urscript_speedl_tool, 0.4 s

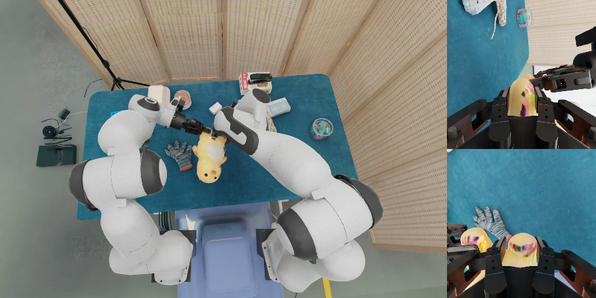R -5 972 384, -40 91 -10, 86 34 -38, 42. L -77 962 407, 90 34 -26, 32 -94 -10, 33. Camera 1170, 0 95 32, 100 0 0

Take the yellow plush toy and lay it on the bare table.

speedl(in_tool([-0.001, -0.002, -0.072, 0.01, 0.00, 0.02]), a=5) # right
rq_move(83) # right
speedl(in_tool([0.003, 0.000, 0.003, 0.01, 0.00, 0.00]), a=5) # left
rq_move(254) # left
